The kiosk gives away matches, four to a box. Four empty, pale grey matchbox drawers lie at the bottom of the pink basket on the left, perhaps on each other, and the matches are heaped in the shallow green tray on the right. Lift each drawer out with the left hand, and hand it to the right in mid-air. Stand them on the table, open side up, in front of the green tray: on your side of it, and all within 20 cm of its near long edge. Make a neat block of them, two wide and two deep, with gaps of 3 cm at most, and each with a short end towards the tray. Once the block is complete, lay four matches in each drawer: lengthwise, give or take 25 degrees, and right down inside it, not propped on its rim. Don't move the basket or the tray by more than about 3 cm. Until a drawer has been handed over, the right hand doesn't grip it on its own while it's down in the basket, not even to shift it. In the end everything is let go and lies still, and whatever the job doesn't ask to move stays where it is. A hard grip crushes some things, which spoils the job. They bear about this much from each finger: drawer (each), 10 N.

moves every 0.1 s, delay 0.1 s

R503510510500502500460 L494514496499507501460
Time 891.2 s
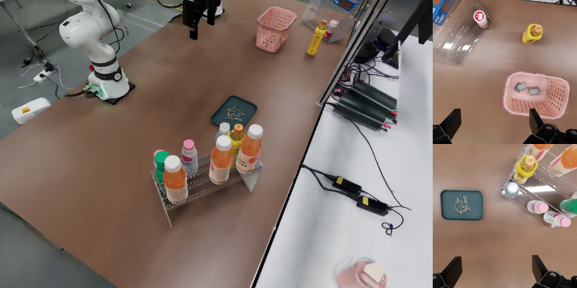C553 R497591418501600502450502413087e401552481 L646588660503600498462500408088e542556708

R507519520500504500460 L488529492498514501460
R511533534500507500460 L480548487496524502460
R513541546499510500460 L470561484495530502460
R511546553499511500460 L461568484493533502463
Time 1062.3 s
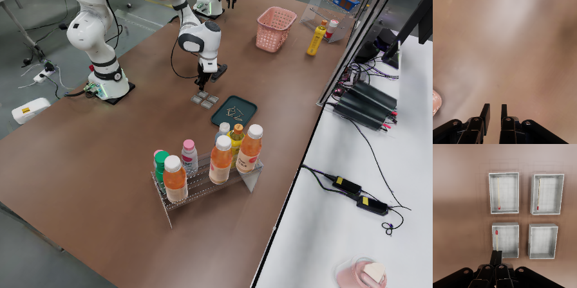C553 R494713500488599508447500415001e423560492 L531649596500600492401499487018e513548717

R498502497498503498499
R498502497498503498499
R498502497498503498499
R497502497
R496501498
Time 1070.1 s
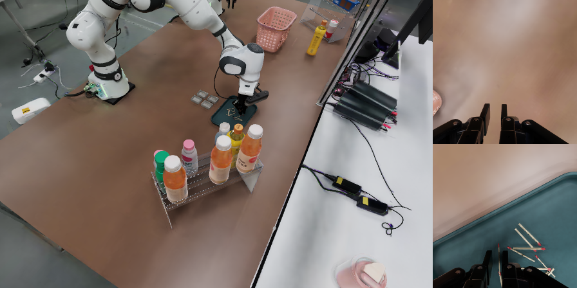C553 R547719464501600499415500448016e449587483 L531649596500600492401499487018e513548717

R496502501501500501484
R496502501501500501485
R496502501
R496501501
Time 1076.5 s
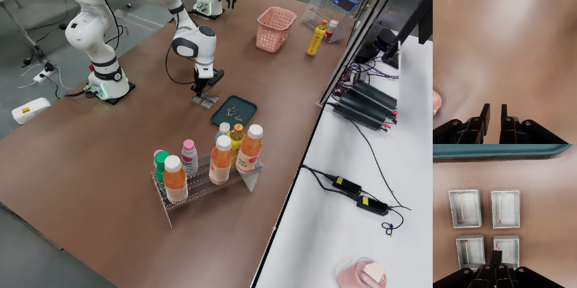C553 R491713487491599506445500416001e419559489 L531649596500600492401499487018e513548717

R495505498
R495503498
R495502498
R495501498
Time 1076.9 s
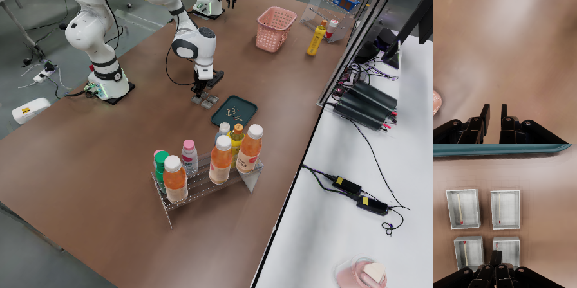C553 R491714487491599506445500416001e421559488 L531649596500600492401499487018e513548717

R495501498
R495501498
R495500498
R496499499
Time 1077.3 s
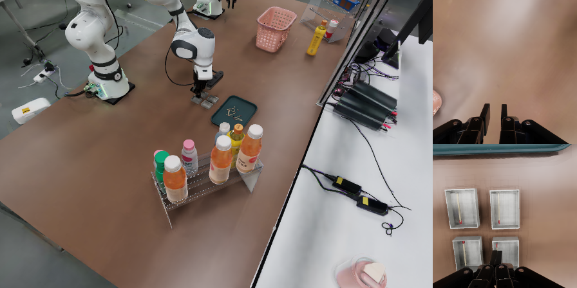C553 R490715486492599506446500416001e420559488 L531649596500600492401499487018e513548717

R498498499
R499497499
R500497499
R500497499
R500497499
R500497499
R500497499
R500497499
R499498500
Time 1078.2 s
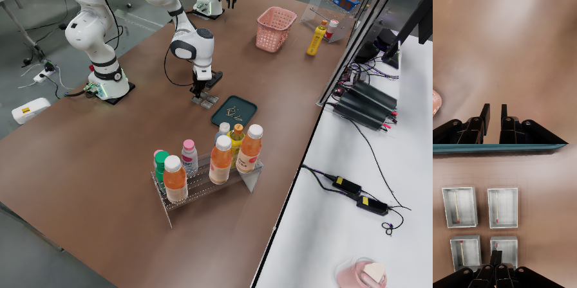C553 R490715486492600506446501416001e420559488 L531649596500600492401499487018e513548717

R499498500
R498499500
R498500500
R498500500
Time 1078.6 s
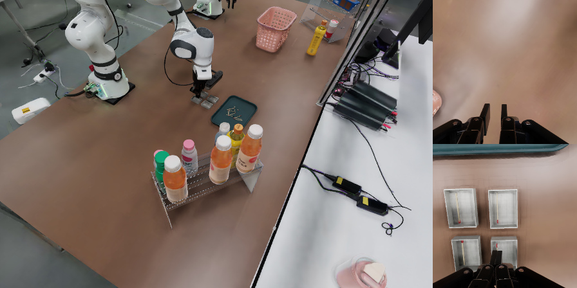C553 R490714486492600506446501416001e420559488 L531649596500600492401499487018e513548717

hold
hold
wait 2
R500500500500500500514
R500500500500500500512
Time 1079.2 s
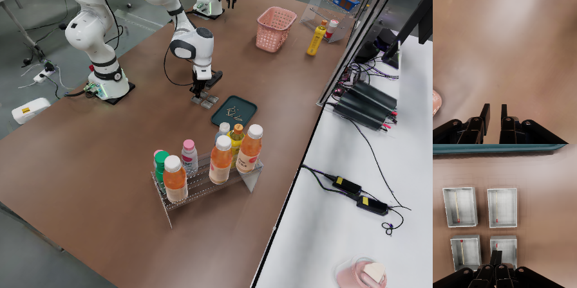C553 R490714486492600506446501416001e420559488 L531649596500600492401499487018e513548717

R499500500500500500512
hold
hold
hold
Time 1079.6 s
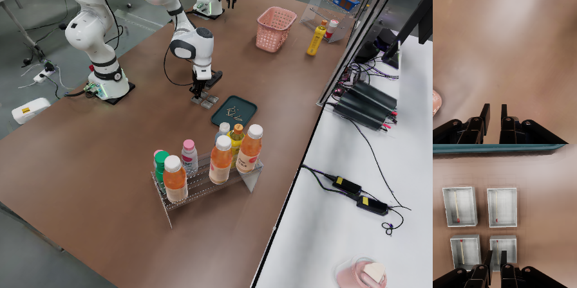C553 R490714486492600506446501416013e419559489 L531649596500600492401499487018e513548717

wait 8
R503482500500497500500
R505465499500494500500
R515464496501480498500
R526470494502467497500
R533483492503458497500
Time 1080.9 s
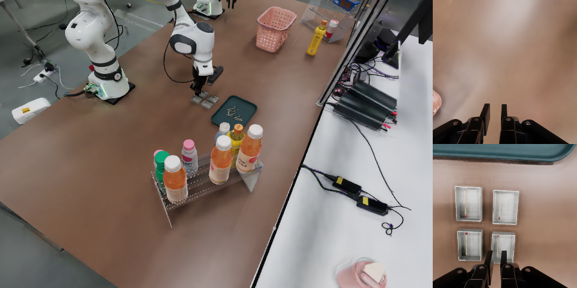C553 R491707485492600505457501410013e415557489 L531649596500600492401499487018e513548717

R537496491503454497500
R540505490503453498500
R542510491503452498500
R545514492503452499500
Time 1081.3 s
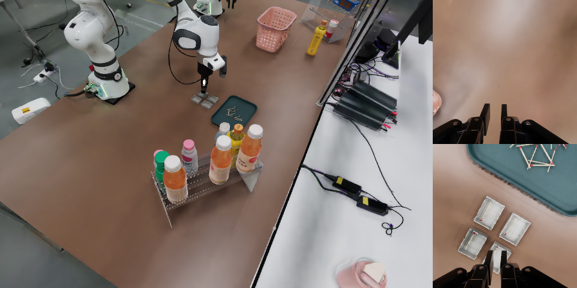C553 R498701482495600503504503400013e414556488 L531649596500600492401499487018e513548717

R546516493503452499500
R547516493503452500500
R547516494503452500500
R548515494503452500500
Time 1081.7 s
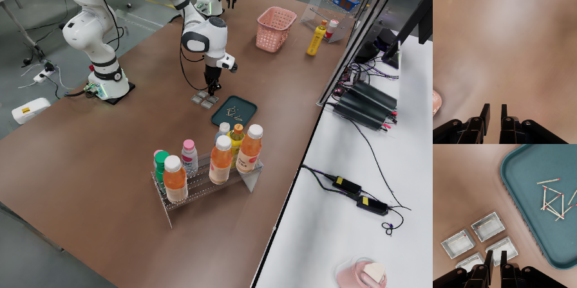C553 R508702478496600501554503416013e419559485 L531649596500600492401499487018e513548717

R548515494504452499500
R548515494504452499500
R547515494504452499500
R547515494503452500500
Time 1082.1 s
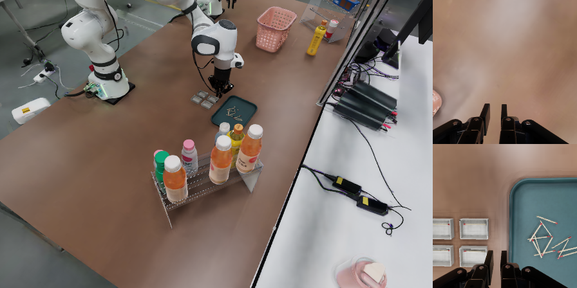C553 R518702475497600500589503455013e425563480 L531649596500600492401499487018e513548717

R547515495503453500500
R548515495503453500500
R548515496504453499500
R548515495504453499500
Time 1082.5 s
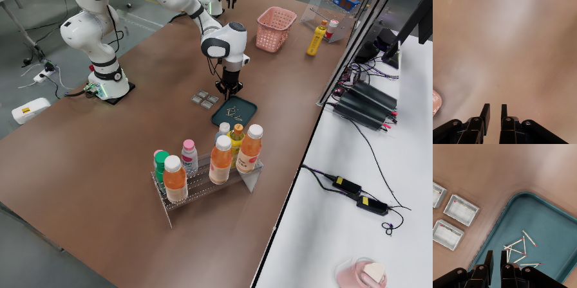C553 R528702471498600498600502506013e430568475 L531649596500600492401499487018e513548717

R547515495504454500500
R542522496504461500500
R538528498504468500500
R529535501504481500500
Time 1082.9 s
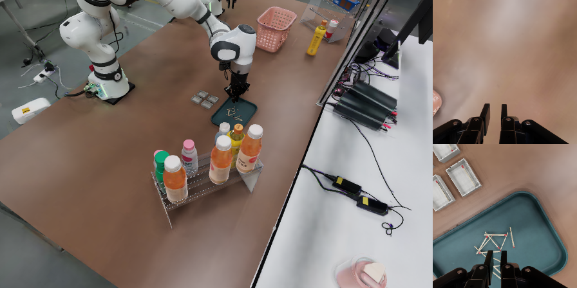C553 R537703468499600496586503551013e435575470 L531649596500600492401499487018e513548717

R521538504504491500500
R516535505504497500500
R515530506504499499500
R515524506504500499500
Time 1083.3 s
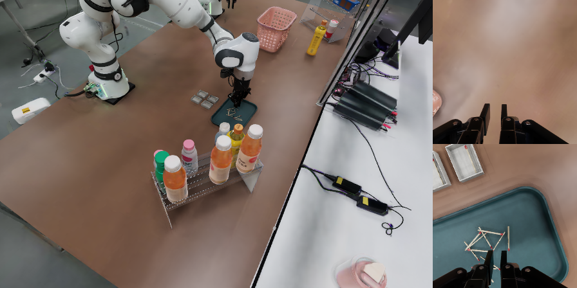C553 R540710467498600497578504562013e440580468 L531649596500600492401499487018e513548717

R515520505504501498500
R515519505504501498500
R514519505503501498500
R514520504503501498500
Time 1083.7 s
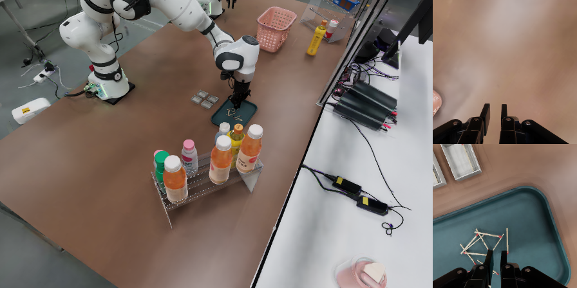C553 R540713467498600497578503562013e441582467 L531649596500600492401499487018e513548717

R513520504503501498500
R513520504503501499500
R513519504503502499500
R513518504503502499500
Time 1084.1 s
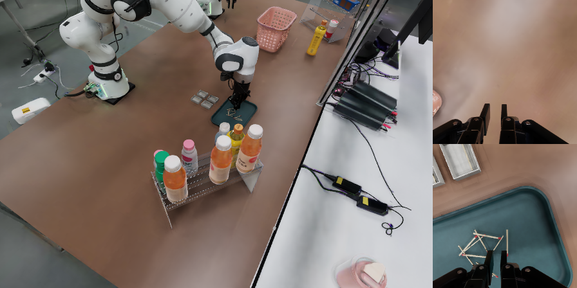C553 R540714468498600497578503563013e441583467 L531649596500600492401499487018e513548717

R513517503503502498500
R513517503503502498500
R513517503503502498500
R510517503503502499500
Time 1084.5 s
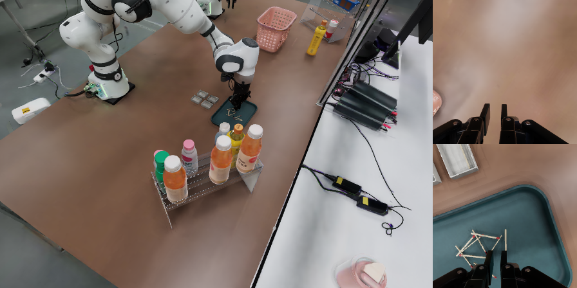C553 R541715468498600498578503563013e442584466 L531649596500600492401499487018e513548717

R508516503
R508514503
R508512503
R507511503
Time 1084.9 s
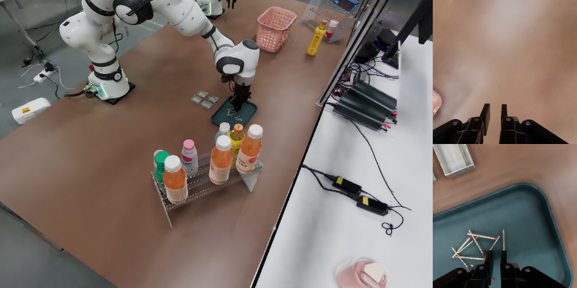C553 R542717468498600499578502562013e442585466 L531649596500600492401499487018e513548717

R507511503
R507511503
R506510503
R505508503
R503504502
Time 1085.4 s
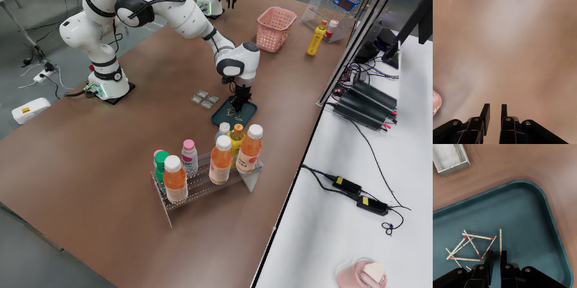C553 R543719468499600500579501562013e443586465 L531649596500600492401499487018e513548717

R501502502
R500502502
R499502502
R499502502
R499502502500500500487
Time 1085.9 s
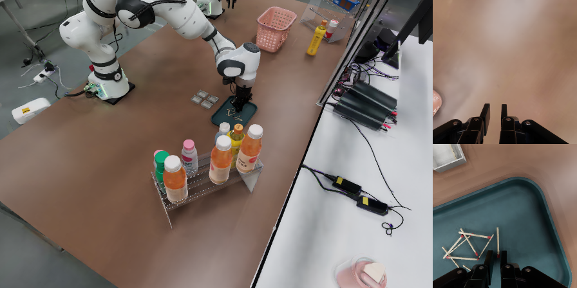C553 R544719468499600500579501562013e444587465 L531649596500600492401499487018e513548717

R499502502500500500487
R499502502500500500487
R499502502
R499502502
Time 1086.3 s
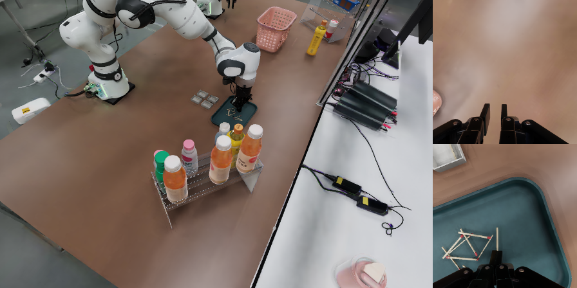C553 R544719468499600500578501562001e444587465 L531649596500600492401499487018e513548717

R499502501
R499502501
R499502501
R499502501
R499502501
R499500501
R499499501
R499490501
R498481501
R497463501500505500499
R494446499500510501499
R486447498499524501499
R478453500500535502499
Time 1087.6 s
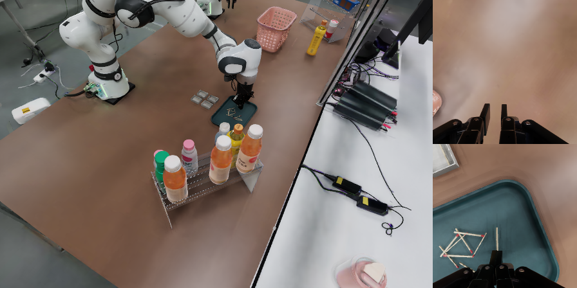C553 R546714469501600501582499557001e443586465 L531649596500600492401499487018e513548717

R470466503500542502499
R464478505500545503499
R463484504499547503499
R466485504499548501499
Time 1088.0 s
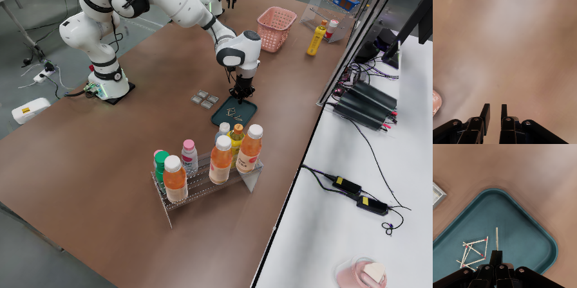C553 R542707471500600501598500518001e439580468 L531649596500600492401499487018e513548717

R468484504499548500499
R468482503499548500499
R468481502499548500499
R468480502499548500499
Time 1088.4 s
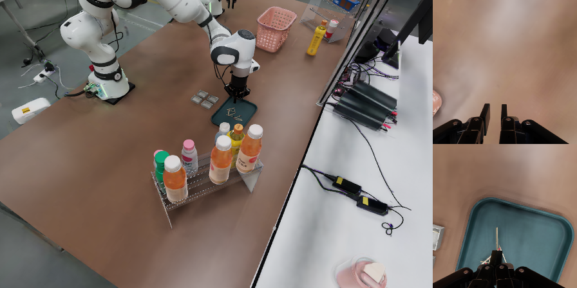C553 R537708473499600502595501469001e438576473 L531649596500600492401499487018e513548717

R469480502499548500499
R469480503499548500499
R469480503499548499499
R470481503499547499499
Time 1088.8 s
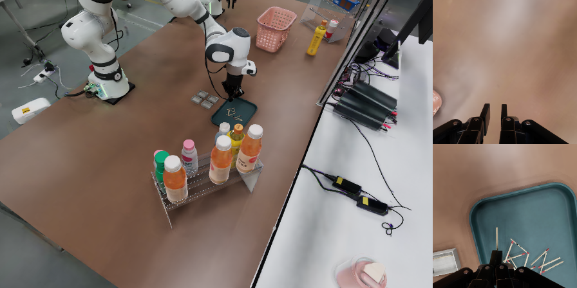C553 R532708475499600501569502427001e435572477 L531649596500600492401499487018e513548717

R471481502499542499499
R473480502500538499499
R477480501500529499499
R480480500500523498499
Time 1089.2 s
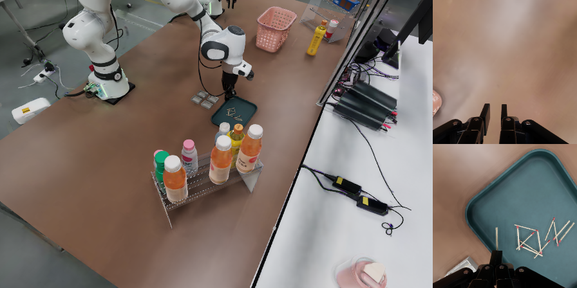C553 R527708477498600500533501406001e433569481 L531649596500600492401499487018e513548717

R484481499500515498499
R486482499500509498499
R488482498501505499499
R489482498501504499499
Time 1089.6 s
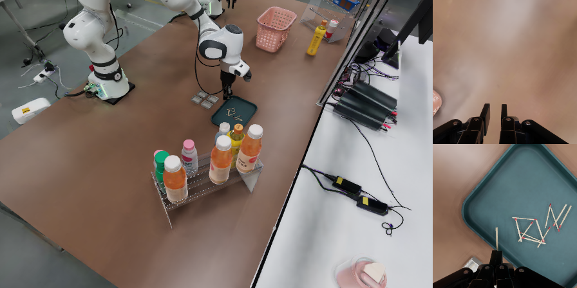C553 R525708477499600500520500402001e432568482 L531649596500600492401499487018e513548717

R489482498501503499499
R489482498501503499499
R490483499
R494484499
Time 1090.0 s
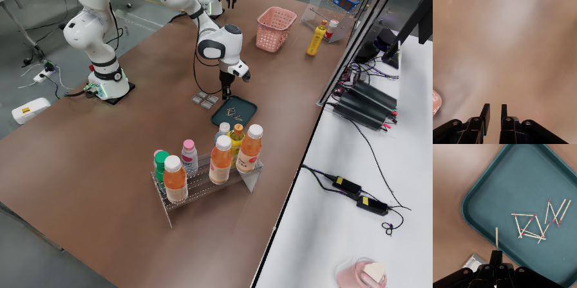C553 R523707477498600501517501401001e431567483 L531649596500600492401499487018e513548717

R497487500
R500493500
R501498499
R502502499
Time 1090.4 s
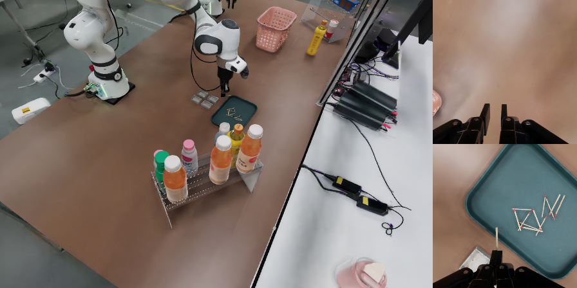C553 R522702477500600501516501401001e427564484 L531649596500600492401499487018e513548717

R502504499
R503504500
R503504500
R503504500
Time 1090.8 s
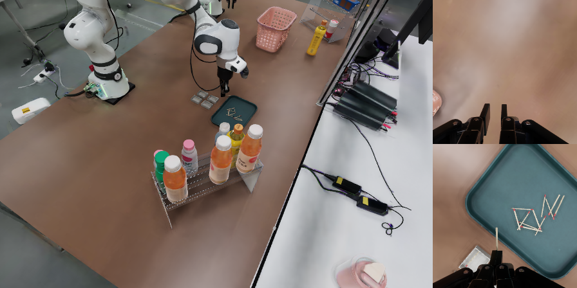C553 R522702477500600501517501401001e427564484 L531649596500600492401499487018e513548717

R503504500
R503504500
R503503500
R504502500
R504500500
R504499500
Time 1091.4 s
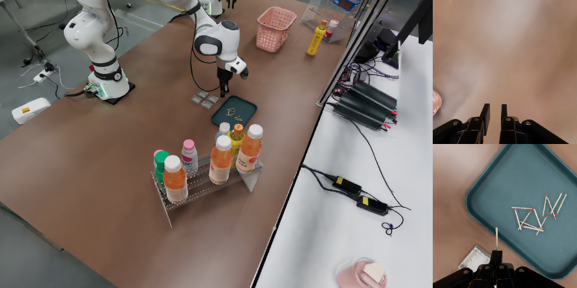C553 R521703477499600501517501401001e428564484 L531649596500600492401499487018e513548717

R503499500
hold
hold
hold
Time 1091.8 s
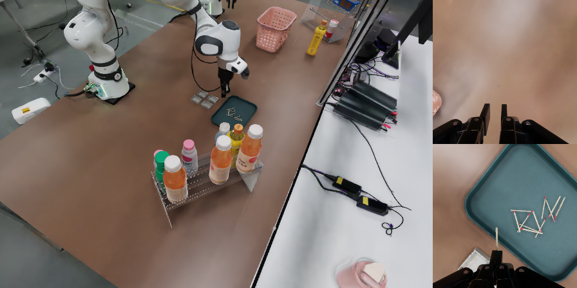C553 R522703477500600501517501401001e428565484 L531649596500600492401499487018e513548717

hold
R492501506500509502499
R484501512501519504499
R475501519502532506499
R468501525501540507499
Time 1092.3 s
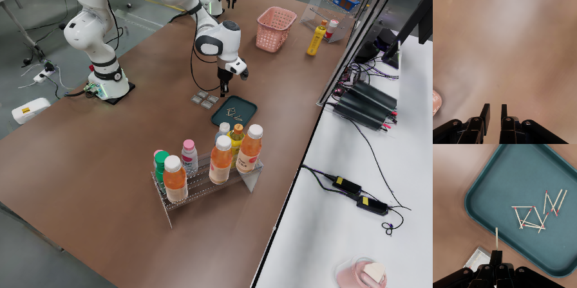C553 R521704479497600503507503400001e428565485 L531649596500600492401499487018e513548717

R463500526500543508499
R459498524499543509499
R462501519498537508499
R466505513498531506499
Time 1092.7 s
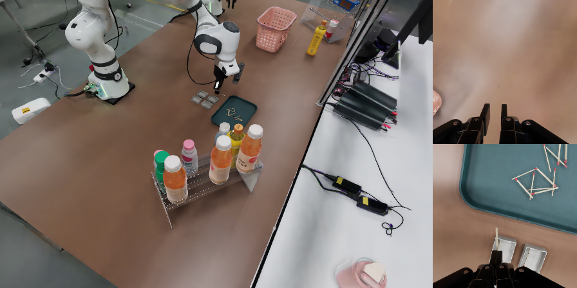C553 R514707487490599508467504406001e429565487 L531649596500600492401499487018e513548717

R474510506497521503499
R481514501498513501499
R488512498498507500499
R493512498498505499499
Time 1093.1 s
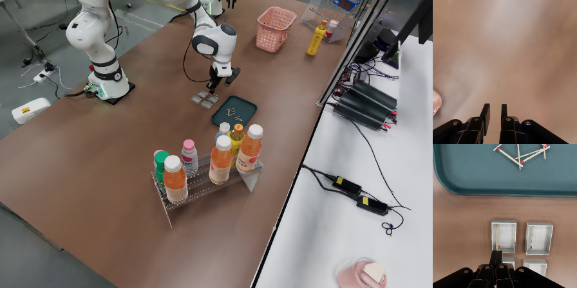C553 R508710490486599510450501413001e429565488 L531649596500600492401499487018e513548717

R495510498498504499499
R497510499498504498499
R497508499498504498499
R497506499498504498499
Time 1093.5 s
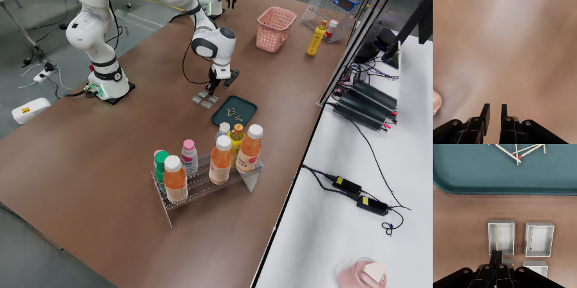C553 R507713490486598510449501414001e430565488 L531649596500600492401499487018e513548717

R497504499498504498499
R497503499498504498499
R497502499498503499499
R496502499498503499499
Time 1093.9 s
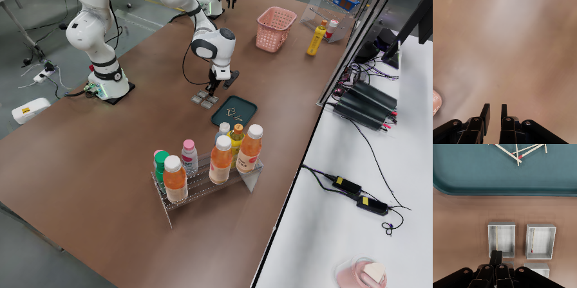C553 R507714490486599510449501414001e430566488 L531649596500600492401499487018e513548717

R496501499498503499499
R497501499
R497499499
R498497499
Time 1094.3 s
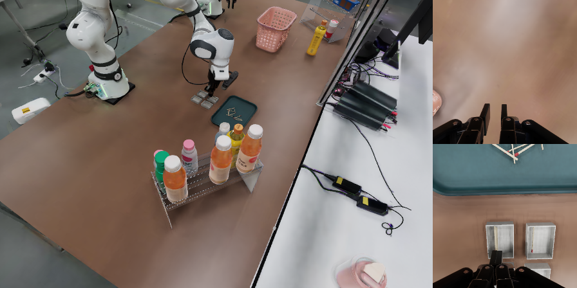C553 R507715490487599509446500416001e431566489 L531649596500600492401499487018e513548717

R499496499
R499496499
R499496499
R499496499
R499496499
R498497499
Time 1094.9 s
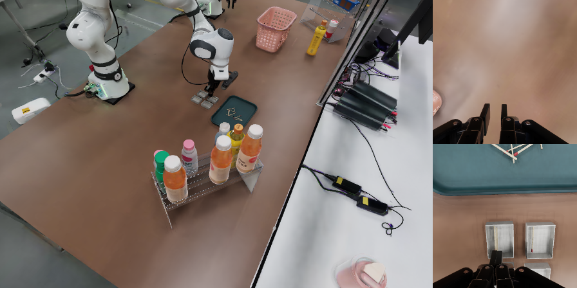C553 R507715490487599509446501416001e430566489 L531649596500600492401499487018e513548717

R498499499
R498500499
hold
hold
